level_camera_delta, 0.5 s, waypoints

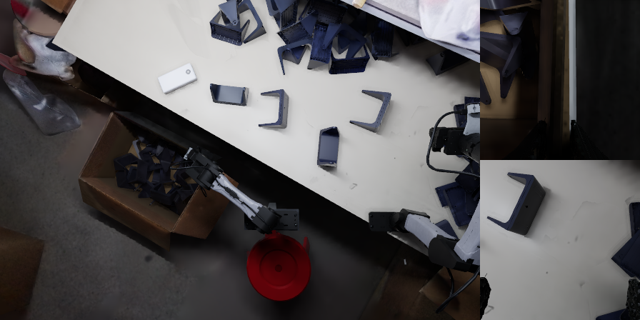R 482 889 143, -2 88 47, 100 2 1, 94. L -389 1568 143, -39 87 30, 48 -9 88, 18. Camera 1939, -11 99 8, 99 11 0

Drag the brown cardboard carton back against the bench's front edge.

R500500500 L570490531511501488482
